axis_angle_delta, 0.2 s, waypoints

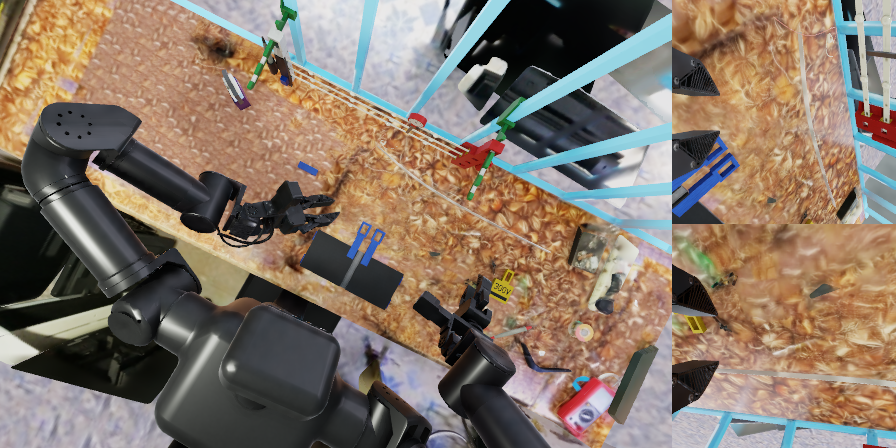R 338 -378 142, 60 -18 -78, 80 6 60, 41. L 311 52 109, 50 -59 -63, -55 -78 29, 32. Camera 295 32 996, -1 -1 -100, 52 -86 0

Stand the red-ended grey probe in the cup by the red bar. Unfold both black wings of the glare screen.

right position: -0.8 -1.5 -0.5; rotation: -0.69 0.54 0.49 3.1; gripper: 4.1
left position: -0.6 -1.1 -0.2; rotation: 0.44 0.84 0.32 3.1; gripper: 3.3
